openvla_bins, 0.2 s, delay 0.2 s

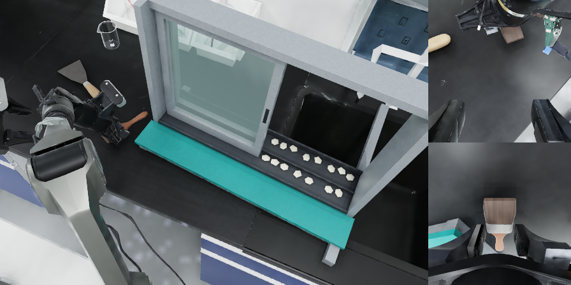R -254 -41 940, 35 19 92, -67 -64 38, 35. L -425 -42 806, 57 12 81, 36 85 -38, 50. Camera 817, 4 -54 -84

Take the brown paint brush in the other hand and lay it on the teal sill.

134 132 113 129 107 86 0 136 127 128 128 135 140 129
